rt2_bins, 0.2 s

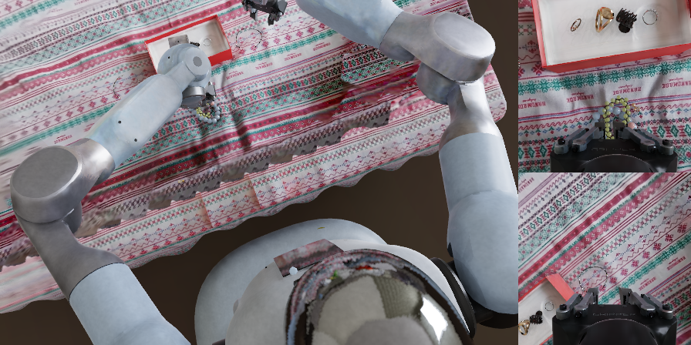R 613 -137 127, 5 0 -100, -64 -76 -3, 29. L 512 63 20, 5 -1 -100, -15 -99 0, 12. Camera 125 58 1307, 14 -5 -99, -36 -93 0

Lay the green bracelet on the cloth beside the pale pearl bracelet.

0 128 128 128 128 128 128 182 128 128 128 128 128 128 222
